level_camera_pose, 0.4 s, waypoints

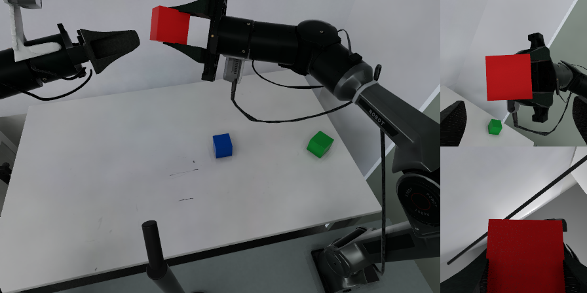R -76 252 421, -97 -3 23, -16 79 -59, 47. L -147 248 380, 87 3 48, 44 -48 -76, 94. Camera 700, 0 81 59, 100 1 0
R481563355403497523484579441047 L463562345587503548544452424094

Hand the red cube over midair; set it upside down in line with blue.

R481563355403497523484579441001 L472562351587503549544452424070
